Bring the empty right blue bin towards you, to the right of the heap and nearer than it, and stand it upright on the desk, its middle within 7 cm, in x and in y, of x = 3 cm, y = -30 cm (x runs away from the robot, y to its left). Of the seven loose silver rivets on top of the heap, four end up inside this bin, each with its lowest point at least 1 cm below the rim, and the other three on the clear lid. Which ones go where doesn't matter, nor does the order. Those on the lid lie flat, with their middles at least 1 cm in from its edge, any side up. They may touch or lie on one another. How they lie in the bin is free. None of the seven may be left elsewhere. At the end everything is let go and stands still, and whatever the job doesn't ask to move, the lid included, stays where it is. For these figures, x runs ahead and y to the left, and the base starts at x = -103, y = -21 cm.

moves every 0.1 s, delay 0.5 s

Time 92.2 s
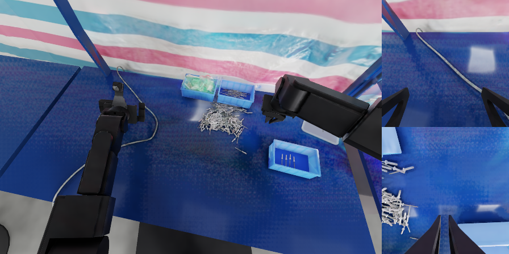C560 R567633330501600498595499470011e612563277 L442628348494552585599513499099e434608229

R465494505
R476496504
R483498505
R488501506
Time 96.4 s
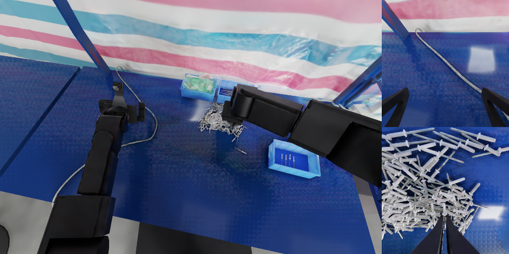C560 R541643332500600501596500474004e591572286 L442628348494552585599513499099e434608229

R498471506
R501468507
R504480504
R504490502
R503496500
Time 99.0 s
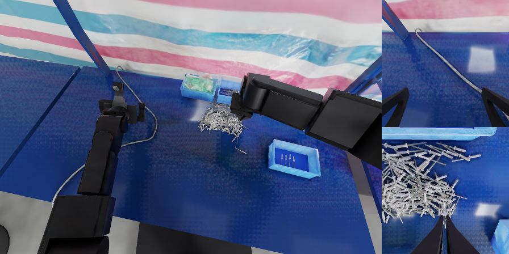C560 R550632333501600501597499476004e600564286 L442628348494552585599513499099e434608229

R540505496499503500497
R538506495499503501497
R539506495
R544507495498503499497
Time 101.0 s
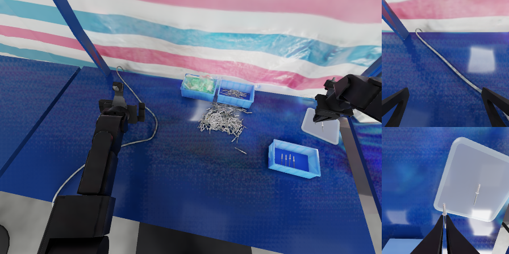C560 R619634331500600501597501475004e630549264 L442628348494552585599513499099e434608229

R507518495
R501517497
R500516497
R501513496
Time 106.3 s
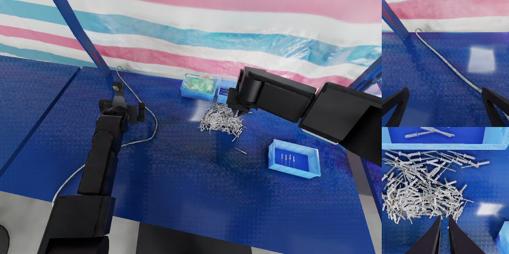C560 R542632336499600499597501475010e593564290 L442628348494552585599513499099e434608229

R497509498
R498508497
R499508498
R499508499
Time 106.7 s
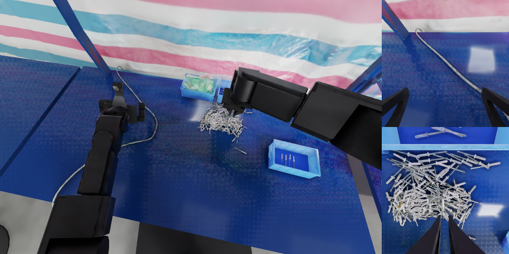C560 R540634338499600500597500475010e590565291 L442628348494552585599513499099e434608229

R500508499
R500505498
R500502499
hold
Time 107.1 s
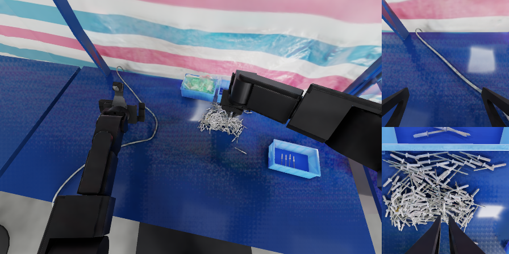C560 R539636338500600500597500475010e589566291 L442628348494552585599513499099e434608229

hold
R499503499
R499506499
R499509498500501500500
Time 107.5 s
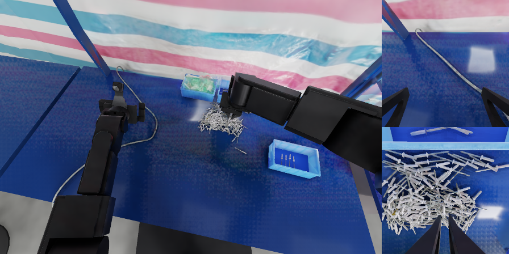C560 R539638337500600499597500475010e588567291 L442628348494552585599513499099e434608229

R499509498
R499509498
R499508499
R500506499
R499506499
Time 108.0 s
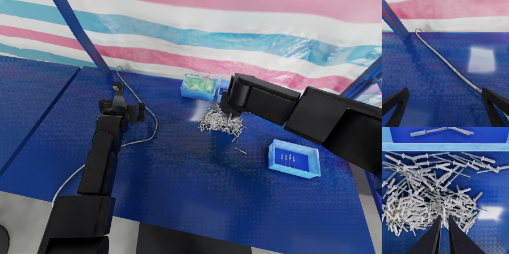C560 R539640338500600500597500475010e588568291 L442628348494552585599513499099e434608229

R499505499
R499505498
R500505497
R499505496
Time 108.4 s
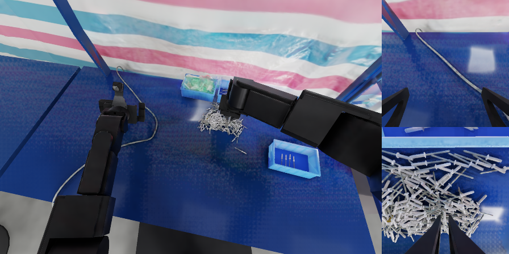C560 R539642337500600500597500474010e587569290 L442628348494552585599513499099e434608229

R500505496
R500505496
R500506496499500500490
R500505496499500500490
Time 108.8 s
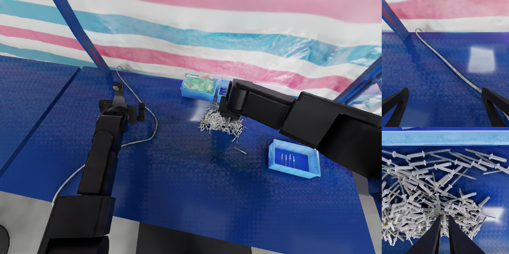C560 R539643337500600500597500474010e586570289 L442628348494552585599513499099e434608229

R499505495
R500504496
R500499496
R500493496
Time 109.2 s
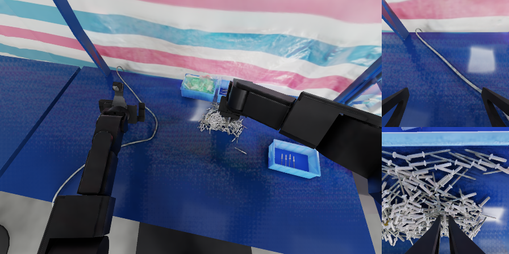C560 R539644338500600501596500474004e586570289 L442628348494552585599513499099e434608229

R500484499
R500477504
R500470508
R503465511503499499497
R503475509503499500497
R501486506503498500497
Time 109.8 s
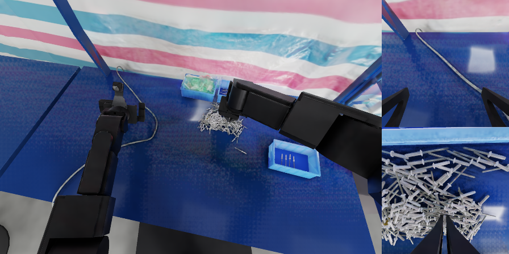C560 R538643335500600498596500472004e587570290 L442628348494552585599513499099e434608229

R503492504
R503493504
R503493504
R503493504
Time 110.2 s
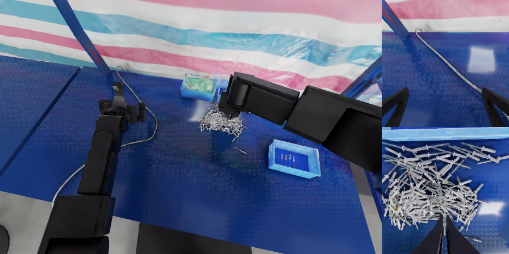C560 R537635336500600498596500473004e588567291 L442628348494552585599513499099e434608229

R503494504
R502495504
R500497502
hold
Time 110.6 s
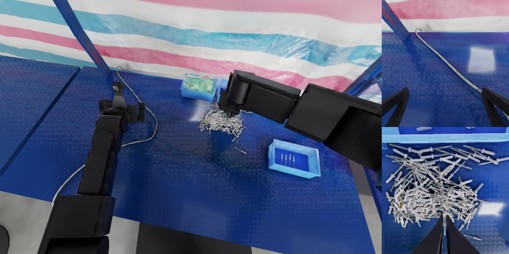C560 R537635336500600498596500474004e588566292 L442628348494552585599513499099e434608229

hold
hold
hold
R504500500
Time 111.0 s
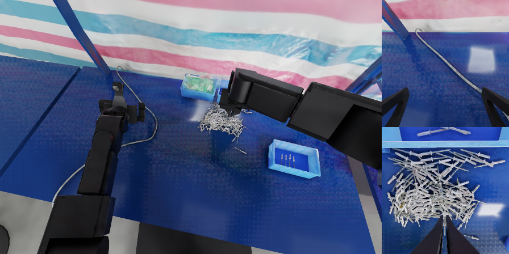C560 R538634337500600499597500474004e589565292 L442628348494552585599513499099e434608229

R508501500
R519501500
R526501499
R535502498
R537503497
R531503497
R530505494
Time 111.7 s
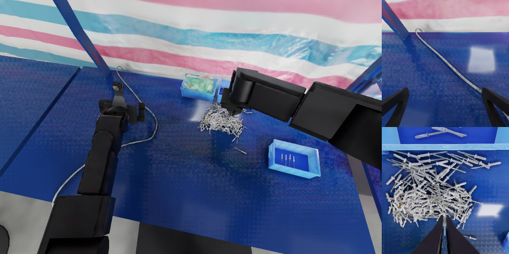C560 R541633337500600500597500475004e592564291 L442628348494552585599513499099e434608229

R530506493
R537506493
R539506494
R538506495
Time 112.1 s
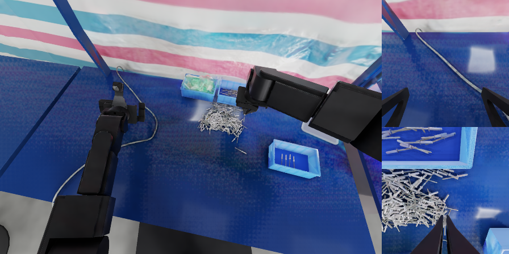C560 R556632339502600501597499474004e601561287 L442628348494552585599513499099e434608229

R538507495499503501497
R541507495499504500497
R544508494498504500497
R544509495498503500497
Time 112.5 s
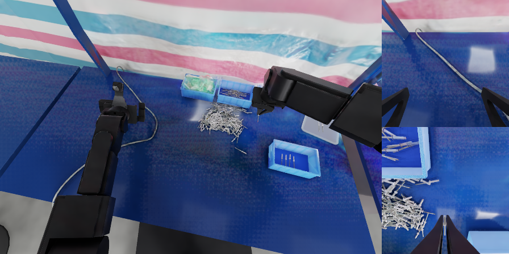C560 R568632338501600501597499476004e609559282 L442628348494552585599513499099e434608229

R544508496498503499497
R544508495498504499497
R544508495499504500497
R545508494499504500497
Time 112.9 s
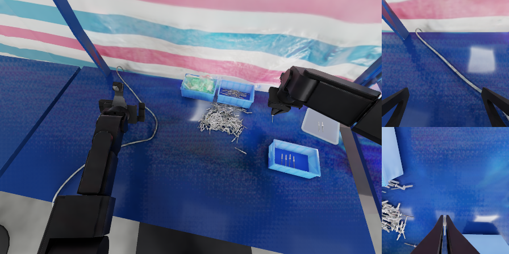C560 R581632338499600501597501476004e617556277 L442628348494552585599513499099e434608229

R546508493498504500497
R544508494498504500497
R545509495498505499497
R542509495499504499497
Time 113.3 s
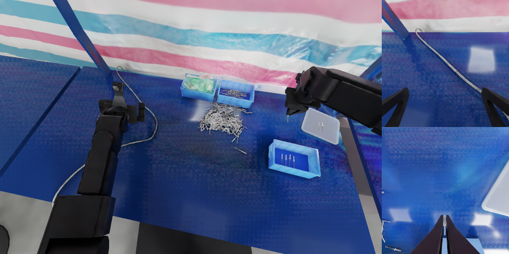C560 R596632338500600502597501477004e622553273 L442628348494552585599513499099e434608229

R532507496499504500497
R526510496499504500497
R522513497499503500497
R516512496499503500497
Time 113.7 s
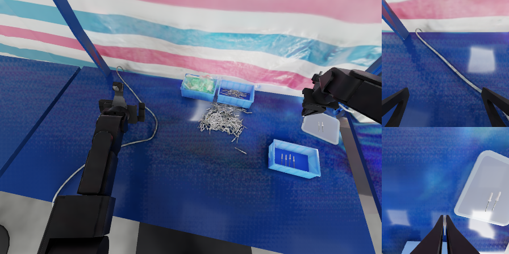C560 R610633337500600501597500476004e626550270 L442628348494552585599513499099e434608229

R510514496499503500497
R506516496
R506518494498503501497
R502518495498502501497
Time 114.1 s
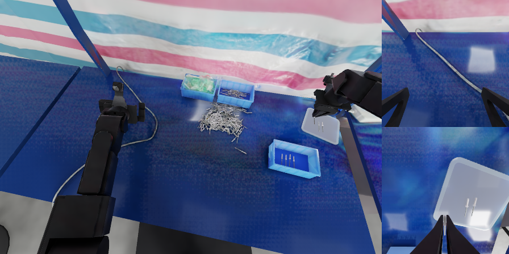C560 R620635337500600501597500475004e627550269 L442628348494552585599513499099e434608229

R500517496
R500513496
R500514495
R498516496
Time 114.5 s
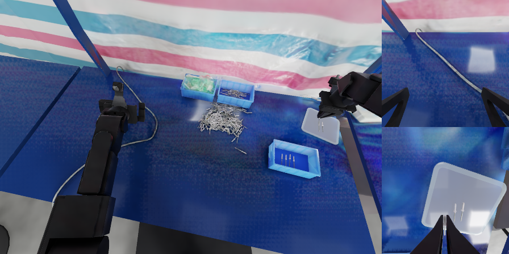C560 R625637337502600501596499473004e627550269 L442628348494552585599513499099e434608229

R498516495e494513500
R498514494
R498511495499502502497
R498508496
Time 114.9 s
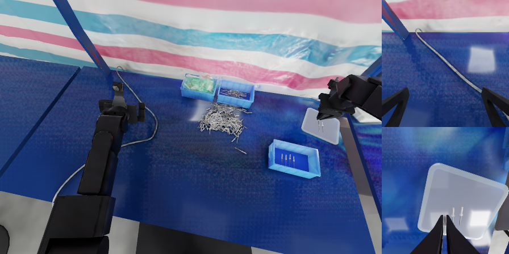C560 R626639337502600501596499473004e625551269 L442628348494552585599513499099e434608229

R498508496
R498508496
R498509496
R498507497
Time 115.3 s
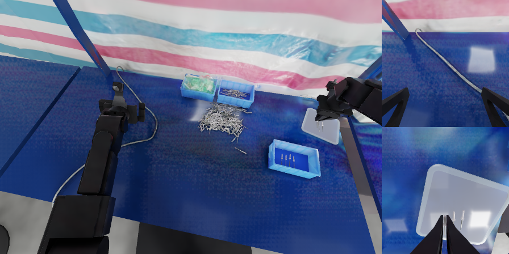C560 R625641337501600502596499473004e625553269 L442628348494552585599513499099e434608229

R498504499
hold
hold
hold
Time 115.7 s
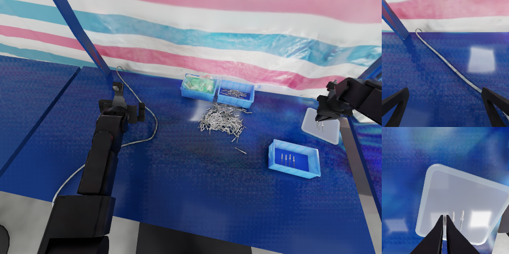C560 R625642337501600501596499473004e625553269 L442628348494552585599513499099e434608229

hold
R500500500500500500514
R500499500500500500506
R500496500
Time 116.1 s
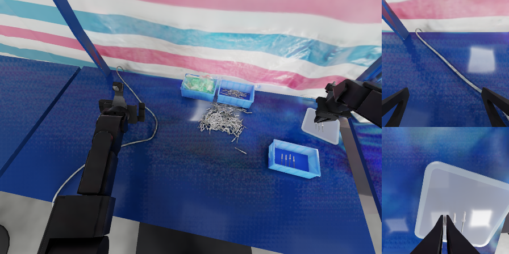C560 R625643336501600501596500472004e624554269 L442628348494552585599513499099e434608229

R500492500
R500481499
R496471500
R494460495502499500532
R488454490502499500532
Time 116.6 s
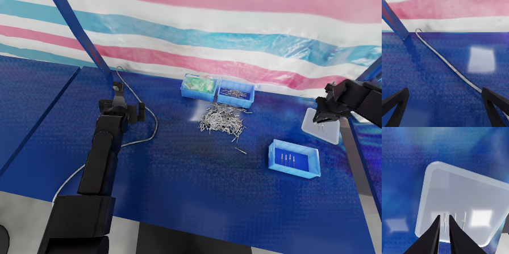C560 R625643336501600500596500472009e625554269 L442628348494552585599513499099e434608229

R477455484503496500520
R471459479503496501500
R472468479502495501500
R478477479501496500500
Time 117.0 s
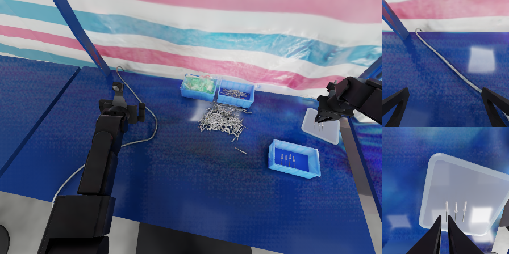C560 R624637333501600498595499469021e628551266 L442628348494552585599513499099e434608229

R485484484
R490488489
R496493494
R499496496
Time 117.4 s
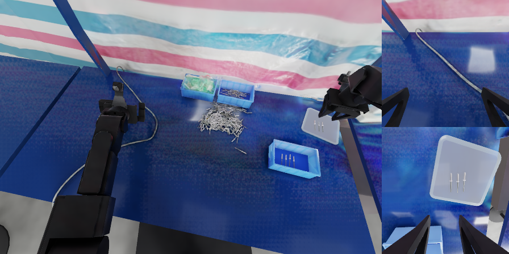C560 R616622326500600500595500470040e634544259 L442628348494552585599513499099e434608229

R501497497
R502497497
R502498498
hold
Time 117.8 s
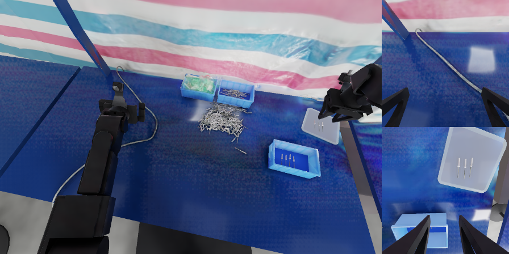C560 R612618323500600500596500472040e637542256 L442628348494552585599513499099e434608229

hold
hold
hold
hold
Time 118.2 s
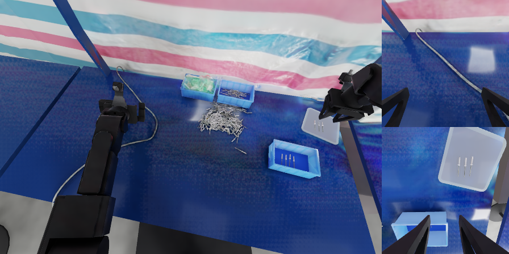C560 R612617322501600501596500472040e637542255 L442628348494552585599513499099e434608229

hold
hold
hold
hold
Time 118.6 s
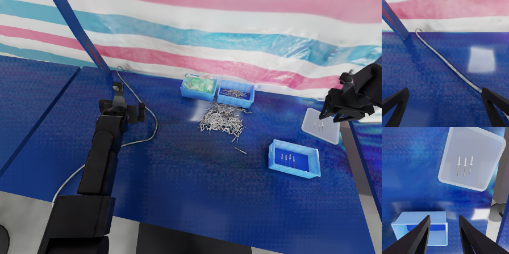C560 R612617322500600501596500472040e637542255 L442628348494552585599513499099e434608229

hold
hold
hold
hold
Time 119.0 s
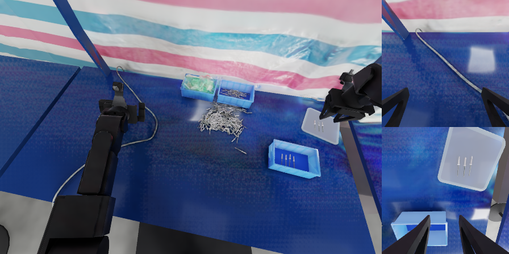C560 R612617322500600501596500472040e637542255 L442628348494552585599513499099e434608229

hold
hold
hold
hold
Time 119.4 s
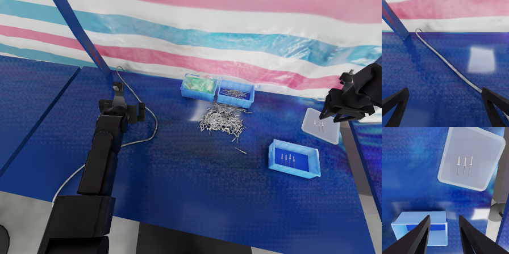C560 R612617322500600501596500472040e637542255 L442628348494552585599513499099e434608229

done
